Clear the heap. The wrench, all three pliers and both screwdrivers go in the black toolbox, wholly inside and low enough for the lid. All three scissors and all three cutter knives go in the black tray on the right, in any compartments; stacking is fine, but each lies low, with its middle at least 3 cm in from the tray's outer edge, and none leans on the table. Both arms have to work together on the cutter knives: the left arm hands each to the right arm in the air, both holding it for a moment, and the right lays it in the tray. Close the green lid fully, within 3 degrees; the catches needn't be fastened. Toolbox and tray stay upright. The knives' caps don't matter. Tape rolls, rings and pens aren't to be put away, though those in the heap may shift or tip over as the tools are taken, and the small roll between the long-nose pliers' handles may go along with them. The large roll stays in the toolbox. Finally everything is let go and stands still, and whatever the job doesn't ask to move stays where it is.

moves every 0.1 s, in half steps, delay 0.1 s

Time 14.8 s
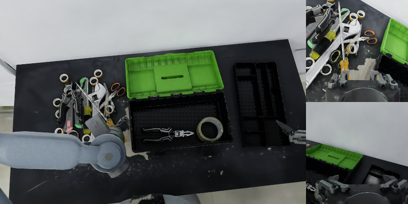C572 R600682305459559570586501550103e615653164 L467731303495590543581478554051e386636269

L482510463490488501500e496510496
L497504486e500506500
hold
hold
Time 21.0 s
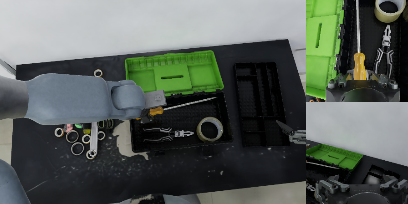C572 R600682305459559570586501550103e615653164 L499731314519597514517511402029e418598284

L509560515500512502490e553516525
L500570504e545526523
L496568504
L494558504
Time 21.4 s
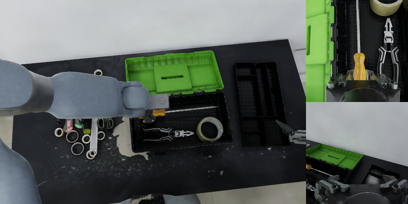C572 R600682305459559570586501550103e615653164 L501743316518597513508512401029e428602288

L498546504
L500524504502500500514
L498508504500500502514
L500500502500500500512
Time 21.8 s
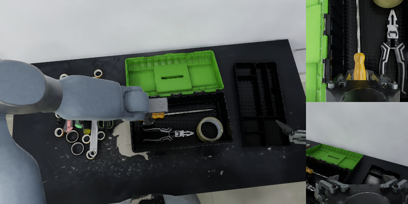C572 R600682305459559570586501550103e615653164 L501751316518598513508512401034e429608291

L498498504
L498498502
hold
hold
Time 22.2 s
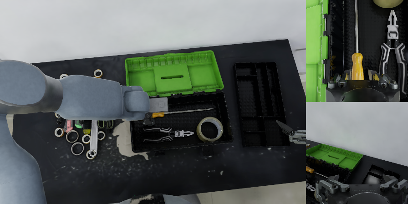C572 R600682305459559570586501550103e615653164 L501751316518597513508512401042e430608291

L498484502
L498468502
L498442502
L498426500
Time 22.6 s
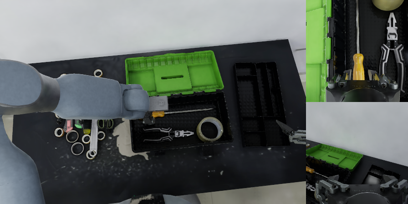C572 R600682305459559570586501550103e615653164 L501746316518597513508512401042e428604289

L498418502
L494420498
L490440497500500502540
L488460497500500502540e505454476
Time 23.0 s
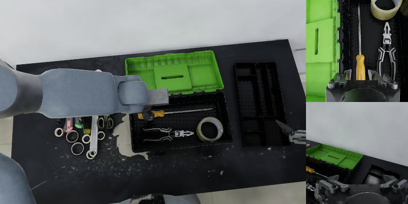C572 R600682305459559570586501550103e615653164 L500731316518597513508512401048e425593284

L490484495500500500535e509470486
L494496500500500500516
L496502498498500500506
hold
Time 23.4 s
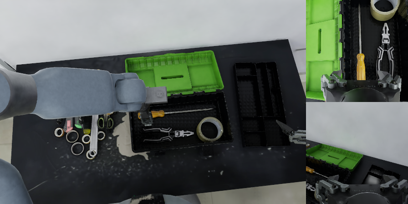C572 R600682305459559570586501550103e615653164 L499727316518597513508512401088e426588281

hold
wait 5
L492500504500496500500e498498498
L473500511498484498500e486496493
L445500521496470496500e469492484
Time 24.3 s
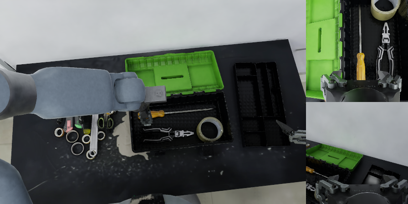C572 R600682305459559570586501550103e615653164 L497727317518597513513511401088e424588280

L418498530494456492500e453488475
L398496534493444490500e444486467
L380496537493434488500e436488460
L368496541493426484500e430488454
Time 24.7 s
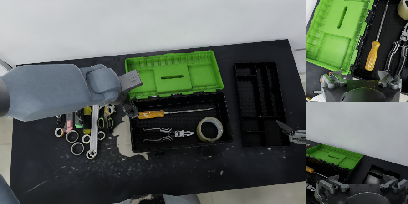C572 R600682305459559570586501550103e615653164 L480726323520597515546504411088e415586275

L354498536495422484500e429492448
L346500529497418484500e429494444
L347504518495418484500e433498442
L352508504495422484500e437502442
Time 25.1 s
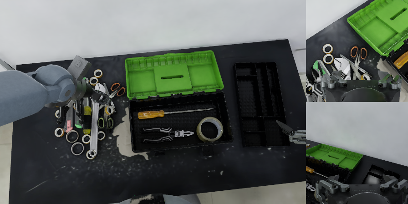C572 R600682305459559570586501550103e615653164 L450726330522595524588492453088e400584264

L360510496497428486500e443506445
L375514485497436488500e451508449
L399514480497446490500e462508458
L427512480496460492500e474506470
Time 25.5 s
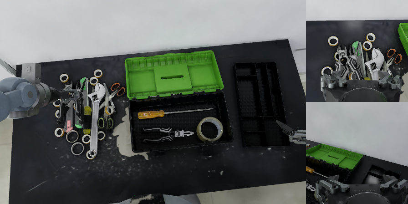C572 R600682305459559570586501550103e615653164 L422728329517593531598481502088e389585254

L459508486498478496500e485504483
L484504495498492500500e494502494
hold
hold
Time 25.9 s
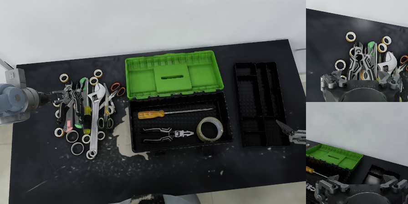C572 R600682305459559570586501550103e615652164 L414730327515593533596479517088e386586250

L502502496
L502502496
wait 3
R496500504e504496502
R487496515502498498500e514486509
R470496530504496494500e525470519
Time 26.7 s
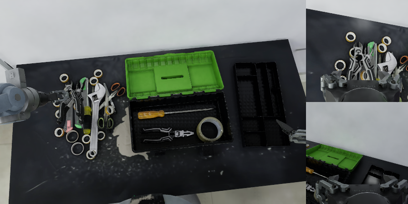C572 R599682306459558570587500550103e616651165 L414730327515593532596479517088e386586250

R454496543504494494500e536458530
R435498548504492494500e544450540
R421502552504492496500e547444551
R405508547504492500500e547442561
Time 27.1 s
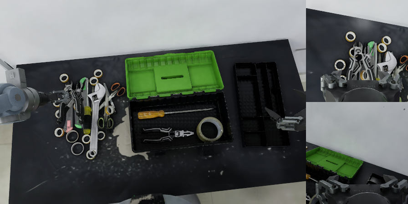C572 R590681316460557572585495552103e623643172 L414730327515593532596479517088e386586250

R397518542502494502500e546442569
R394528532498496506500e544448577
R393534520496496508500e538456580
R401540509492500508500e532464580
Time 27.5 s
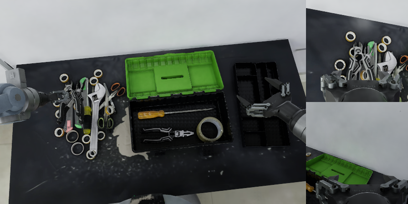C572 R570684325457554572584496554103e632632186 L414730327515593532596479517088e386586250

R410544497489502509500e526472576
R421542488489502509500e518480569
R437542484488504507500e513486559
R453532483490502503500e509492547
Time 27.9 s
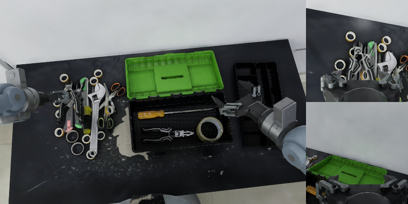C572 R554692326455556570586505551103e637627200 L414730327515593532596479517088e386586250

R471520486494500502500e505496526
R486508495e501500510
R494502498
hold
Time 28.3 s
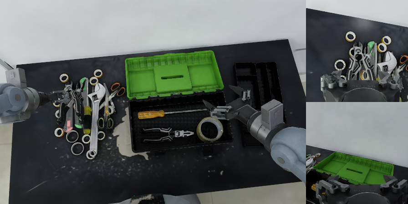C572 R549696324455558568586508550103e638626206 L414730327515593532596479517088e386586250

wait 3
R496498502e500500504
R487498509500500504500e503502518
R471498518500500508500e506506538
R460500528499500512500e507510558
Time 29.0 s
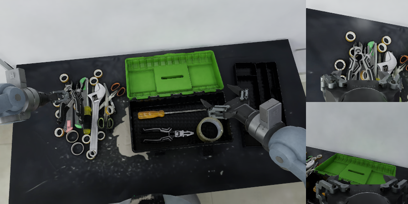C572 R547695325454557568586511550103e639627209 L414730327515593532596479517088e386586250

R446498533497500514500e506512574
R436500538495502514500e503512592
R424502542495500516500e496514608
R416508541491500518500e487514617
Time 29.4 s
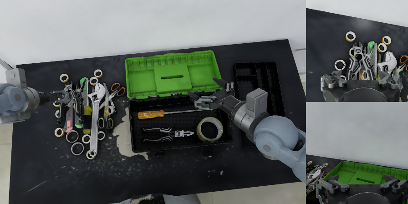C572 R534695331448554566585521549103e639629226 L414730327515593532596479517088e386586250

R408516539489504517500e477514627
R400516536487504515500e464512634
R392526526483504511500e450512637
R389532520481506509500e434510639
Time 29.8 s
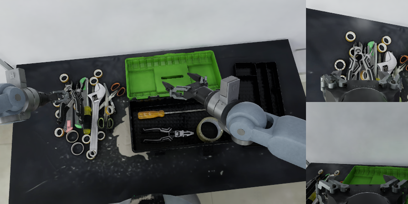C572 R511699339443554562582538542103e631632256 L414730327515593532596479517088e386586250

R384540506478504507500e420506636
R388546496478504501500e409504627
R391550486478506497500e395502620
R394554470476506495500e384498610
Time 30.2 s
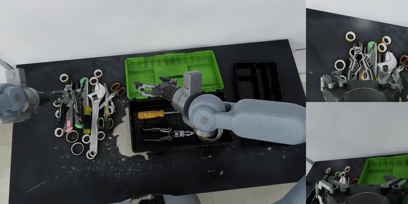C572 R490707338444562555583546533103e616633280 L414730327515593532596479517088e386586250

R402556458476506491500e379496595
R413558449479506485500e373496581
R423556440479506483500e372494567
R434552434481506483500e375492553
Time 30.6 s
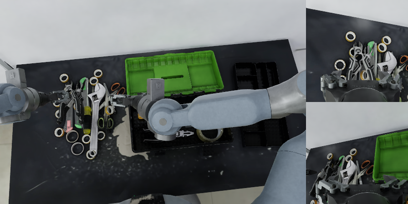C572 R470720327453575545588543520103e591632299 L414730327515593532596479517088e386586250

R448546435485504481500e382492539
R458542434487504481500e390492528
R469534440489504483500e403492519
R477528447491504483500e417494511
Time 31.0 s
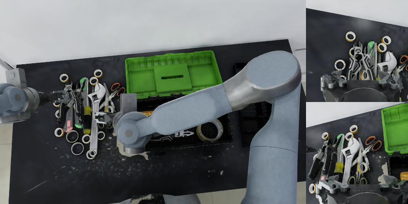C572 R460730312465586537594533512103e567631307 L414730327515593532596479517088e386586250

R484520459495504486500e432496506
R488514469496502492500e452496503
R495508486498500496500e474496501
Re490500499
